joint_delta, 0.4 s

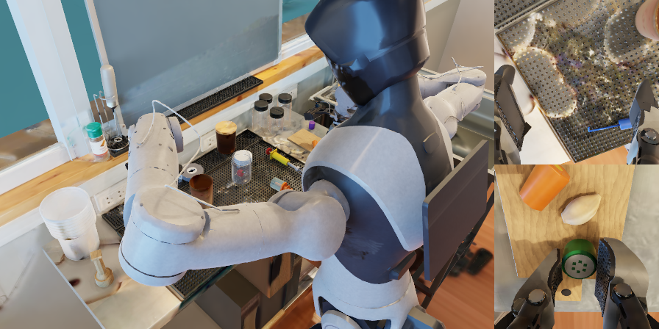R joints 49 2 -49 -131 -4 41 72, 306 -341 26, 20 0 -98, 0 -100 0, 26. L joints 105 25 -117 -117 -24 10 -54, 421 280 179, 39 -18 -90, -42 -91 0, 84. Camera -282 681 903, 54 -55 -64, -71 -70 0

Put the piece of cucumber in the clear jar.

R530387555492610519502474 L500500500500500500500501
